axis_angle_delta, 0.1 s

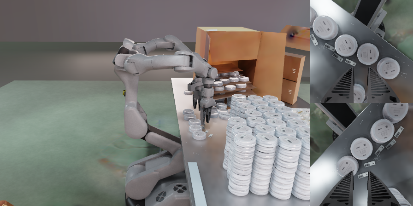R 219 -137 94, 0 0 -100, 75 66 0, 43. L 217 122 92, 0 0 -100, -54 84 0, 42. Base. Camera -180 -1719 809, 4 94 -34, 100 -4 0

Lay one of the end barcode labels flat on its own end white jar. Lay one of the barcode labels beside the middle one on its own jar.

right position: 0.4 0.7 -1.6; rotation: -0.02 0.07 1.00 4.8; gripper: 4.4
left position: 0.5 -1.3 -1.2; rotation: -0.03 0.03 -1.00 7.7; gripper: 4.4
